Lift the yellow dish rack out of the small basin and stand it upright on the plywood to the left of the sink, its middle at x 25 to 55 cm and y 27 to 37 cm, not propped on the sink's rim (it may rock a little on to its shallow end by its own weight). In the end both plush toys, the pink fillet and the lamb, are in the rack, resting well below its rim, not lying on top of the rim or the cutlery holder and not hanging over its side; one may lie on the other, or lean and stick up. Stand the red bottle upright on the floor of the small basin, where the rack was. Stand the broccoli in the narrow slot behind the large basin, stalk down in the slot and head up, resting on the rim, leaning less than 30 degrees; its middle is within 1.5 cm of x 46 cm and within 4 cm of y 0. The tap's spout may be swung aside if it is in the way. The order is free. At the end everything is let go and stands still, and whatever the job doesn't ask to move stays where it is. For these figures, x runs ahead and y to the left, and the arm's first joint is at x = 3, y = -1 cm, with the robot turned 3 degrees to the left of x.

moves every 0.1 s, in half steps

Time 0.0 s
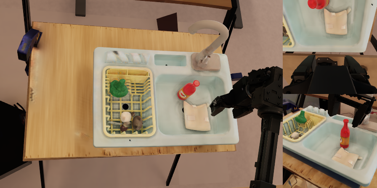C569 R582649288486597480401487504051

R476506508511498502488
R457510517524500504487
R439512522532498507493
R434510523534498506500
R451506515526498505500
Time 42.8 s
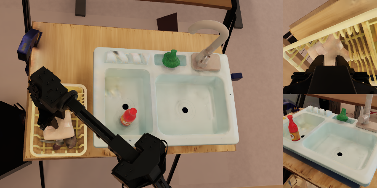C569 R487683286515593465455475414020

R506408509527508521500
R514422512532512521500
R523440516534514518500
R534456521533520515500
R542462523532522517500
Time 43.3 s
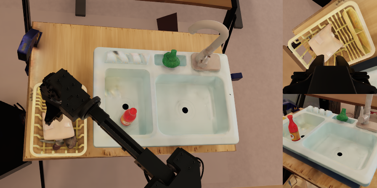C569 R491671289498599490450490414020

R550468526532522517532
R554474527533522515532
R554478527533522515518
R555480525530522516500
R555480525530522516500
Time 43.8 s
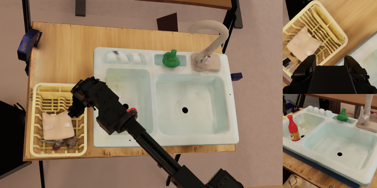C569 R503669296485597518436505423051

R557480526532520517500
R556480528534520518500
R557482526532520517500
R558484525531520518500
R559484523531518518500
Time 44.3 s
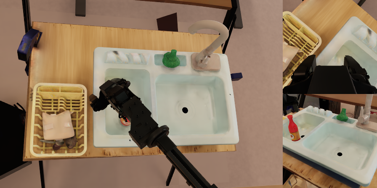C569 R515667303476585547424514436051

R563484525531518518500
R563482528531520518500
R564484526531520518500
R564486526531518518500
R568488528531518518500
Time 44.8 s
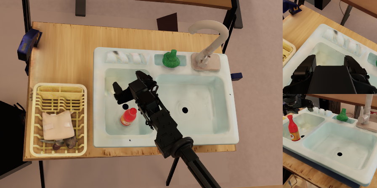C569 R529665311472564572414516452051

R569488530531518518500
R574496530530516520500
R574504530527514521500
R578506528525512519500
R579504526524514521500
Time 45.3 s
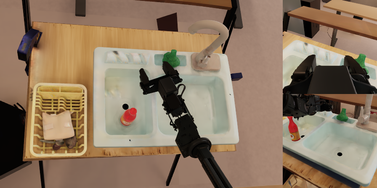C569 R545662319471533590407512465051

R575504528523512520500
R565504529519508518500
R554508524513506513500
R537514524507504512500
R520518523502502508500
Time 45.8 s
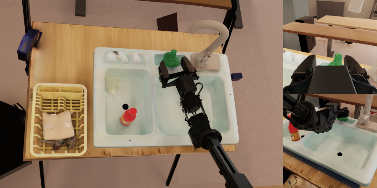C569 R557664325472517594405504470051

R512518522501500506500
R509514518
R509510516502500504500
R506508513503500507500
R506508513
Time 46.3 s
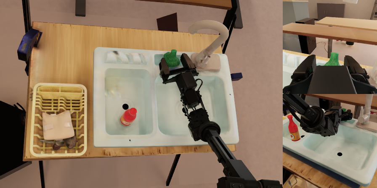C569 R558667328470515594405502470051

R507508514
R507506512502500504500
R504504508
R505500503
R502498501
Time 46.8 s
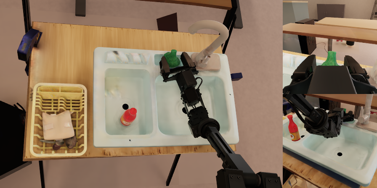C569 R559668330470514594405502470051

R503496502
R501496503
R501496503
hold
hold
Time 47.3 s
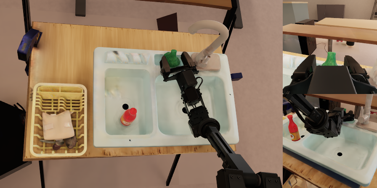C569 R559668330470513595405501470051

hold
R502504501
R499510502
R496520502
R492528504
R493524503
R494518501
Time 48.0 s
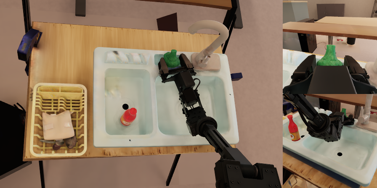C569 R559672331470514594405499470051

R497510501
R497508501
R497506501499500497460
R498506499498500499460
R498506499498500499460
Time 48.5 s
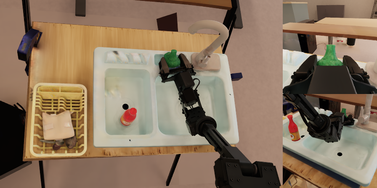C569 R559672331470512595405499470046

R498506499498500499460
R498506499498500499460
R498486499
R498466499
R498442499
R498420499
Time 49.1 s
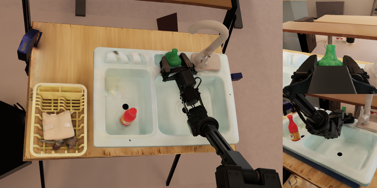C569 R559671331471516594404499471046

R500436500507500500490
R500462500507500500490
R500486500
R500488500
R500488500
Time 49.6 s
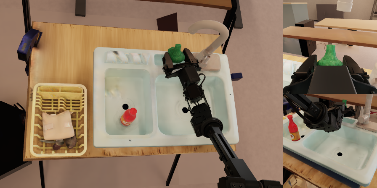C569 R559664331471514595404500470046

R500488500
R500490500
R500494500
hold
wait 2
R500498500515494457490
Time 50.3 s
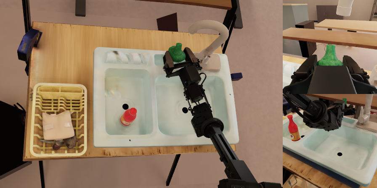C569 R559662331471513595405506470046

R500500500527488412490
R500500500531488400490
R500500500530488402490
R500500500530488402490
R498500499531486400490
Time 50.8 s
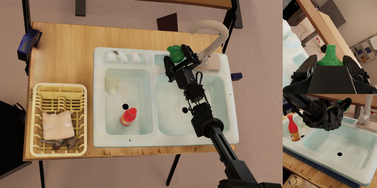C569 R559662331471514595455585474046

R498500499531486400490
R498500499531488403490
R498500499531488403490
R498502499530486402490
R498502499530488402490
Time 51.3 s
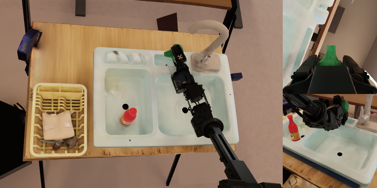C569 R559662331471514595548588502046

R500502500531488403490
R498502499530486405490
R498502499530486402490
R503516502513498434490
R504528505496510466490
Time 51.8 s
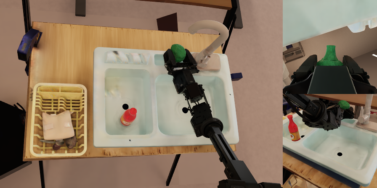C569 R560662331474516595594527521046

R498538503490512472490
R494538501491508474490
R494534501492506483490
R497534501493504488490
R498532499494504491490
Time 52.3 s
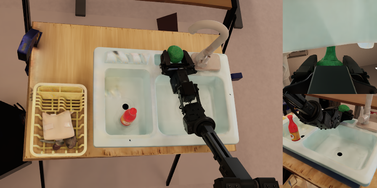C569 R559667332485522596598511513046

R500532500493504493490
R498524499494502494490
R501524498
R507524497
R508524498
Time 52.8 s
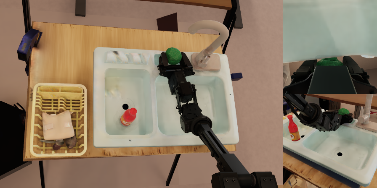C569 R559671333486525596599509512046

R508522498
R506514499498500499514
R503508499500500500507
R503508499500500500506
R504508498
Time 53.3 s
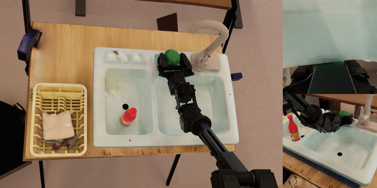C569 R559672333486526596599509512051

R504508498
R503508499
R501506498
hold
hold
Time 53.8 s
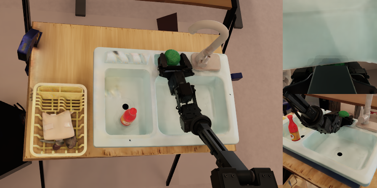C569 R560672333486525596599509512051

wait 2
R502498497
R506494492
R507484476
R508478462
R510460453499502504500
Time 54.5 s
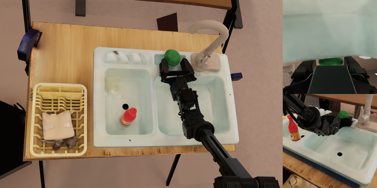C569 R561671328485526595599508513051

R511444452499504509500
R511424447501504513500
R511412445502506516500
R509438465504506508500
R505466489507502500500
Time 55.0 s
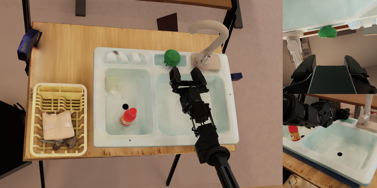C569 R563658317485526596598518510051

R501490498
R501496498
R501496498
R501496498
R501496498
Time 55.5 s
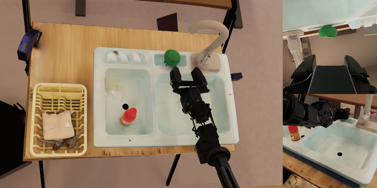C569 R563657317485525596598518510051

hold
hold
hold
hold
hold
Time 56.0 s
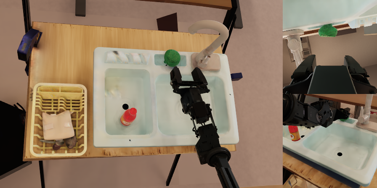C569 R563657317486525596598518510051

hold
hold
hold
hold
hold
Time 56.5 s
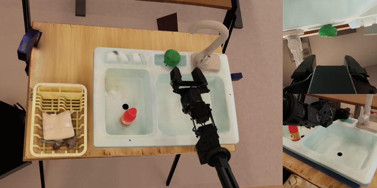C569 R563657317486525596598518510051

hold
hold
hold
hold
hold
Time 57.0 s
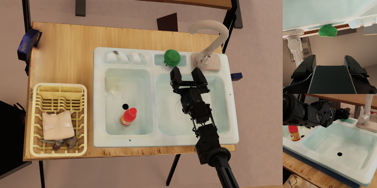C569 R563657317486525596598518510051

done
